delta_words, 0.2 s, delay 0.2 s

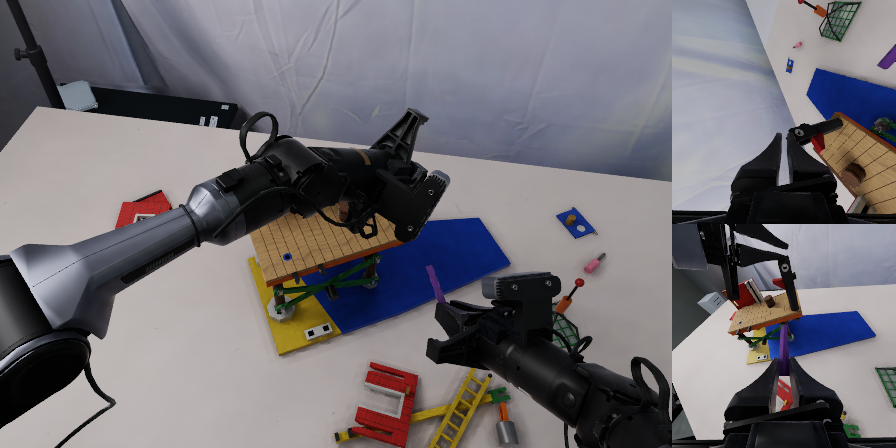R 139 560 297, -46 51 73, 89 34 32, 13. L 100 484 454, 62 56 54, -43 83 -36, 7. Camera 734, 0 79 61, 100 0 0

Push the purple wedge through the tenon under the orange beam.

R right 7 down 27 away 40 tipnear 7 ccw 4 tipleft 12 close 13 L left 1 down 5 tipnear 1 tipleft 2 open 1
